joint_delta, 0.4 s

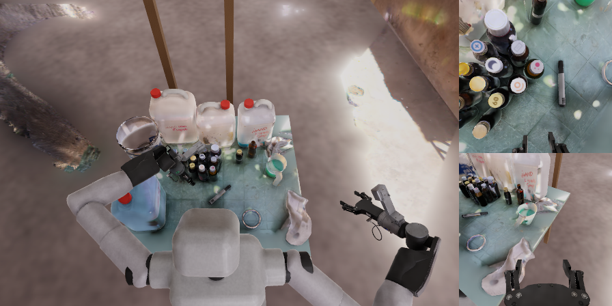R joints -74 48 83 -97 47 19 73, 264 -522 300, 70 42 -58, 51 -86 -2, 70. L joints -94 49 106 -100 -99 66 1, 418 153 156, 4 -21 -98, -74 -67 11, 36. Camera -81 -38 1298, 49 0 -87, -1 -100 -1

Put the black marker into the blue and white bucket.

L524442549449365403701501
